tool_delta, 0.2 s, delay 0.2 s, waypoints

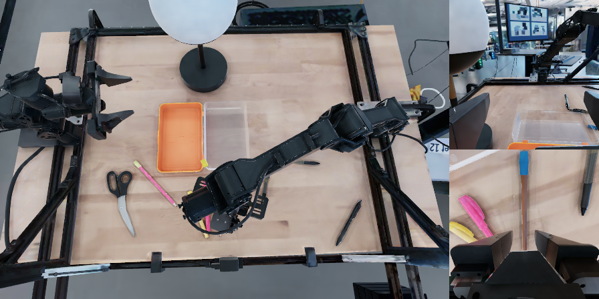R 19 764 93, 0 100 -6, 95 -2 -30, 29. L -218 591 316, 99 -7 14, 14 3 -99, 80. Camera 809, 1 95 30, 100 -1 0

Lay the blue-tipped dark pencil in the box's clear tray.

R500502504501499500499 L500500500
